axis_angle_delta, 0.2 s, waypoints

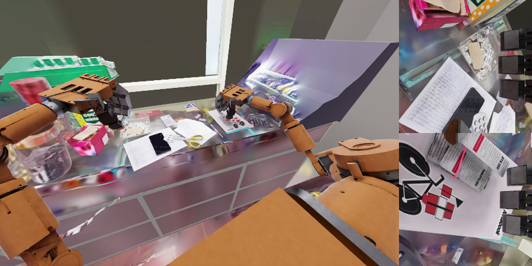R 634 -527 62, -8 -6 -100, -76 65 2, 71, tips -129 -43 140, -178 -129 128, -149 -155 130, -125 -181 117. L 607 50 201, 0 0 -100, 100 8 0, 69, tips -133 53 134, -162 133 129, -138 161 128, -111 184 116. Base. Head -28 38. Camera 77 -25 472, 70 -38 -61, -48 -88 0

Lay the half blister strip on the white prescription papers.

right position: 1.3 3.8 -0.2; rotation: -0.15 0.01 0.99 2.0; gripper: 7.0; thumb: 0.0 0.0 0.0; index: 0.0 0.0 0.0; ring: 0.0 0.0 0.0
left position: 0.0 0.0 0.0; gripper: 6.8; thumb: 0.0 0.0 0.0; index: 0.1 -0.1 0.0; middle: 0.0 0.0 0.0; ring: 0.0 0.0 0.0
base: 0.0 0.0 0.0
head: 0.1 0.0
